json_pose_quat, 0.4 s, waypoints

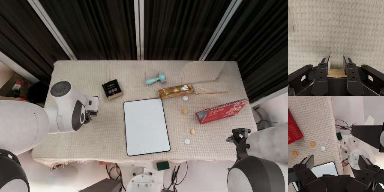R 328 -254 302, -3 -2 -100, -100 1 3, 85. L 439 347 33, 0 0 -100, -98 -18 1, 26. Camera 260 36 843, 39 5 -92, 17 -99 2
{"right": {"position": [0.328, -0.254, 0.302], "rotation": [0.018, 0.705, -0.709, -0.005], "gripper": 0.085}, "left": {"position": [0.439, 0.347, 0.033], "rotation": [0.003, 0.768, -0.640, 0.000], "gripper": 0.026}}

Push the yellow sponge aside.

{"left": {"position": [0.440, 0.347, 0.029], "rotation": [0.004, 0.769, -0.640, 0.001]}}
